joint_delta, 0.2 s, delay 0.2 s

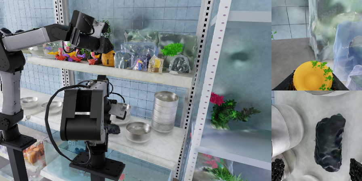R joints 21 39 31 -47 12 103, 200 -189 113, 59 0 -81, -81 -8 -58, 80. L joints -75 99 115 -36 -59 -17, 253 -155 449, 95 -25 -18, -26 -97 -1, 35. Camera -476 -515 507, 91 27 -31, 30 -95 5

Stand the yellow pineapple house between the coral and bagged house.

R519599470591497521501 L488495506462482480515
